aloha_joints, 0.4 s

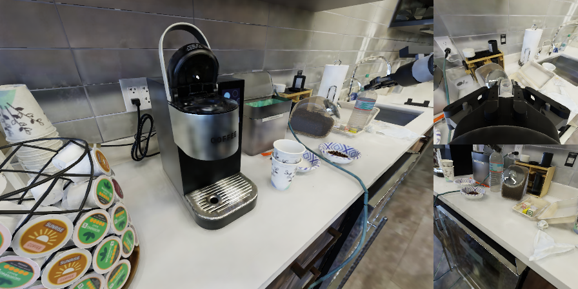R joints -225 -81 118 -187 -75 -8, 592 -312 272, 78 -41 -47, -46 -89 0, 24. Camera 343 615 397, 73 -49 -47, -56 -83 0
[-3.930, -1.414, 2.051, -3.269, -1.301, -0.145, 0.28]

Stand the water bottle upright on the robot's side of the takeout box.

[-4.161, -1.313, 2.108, -3.428, -1.293, -0.150, 0.11]
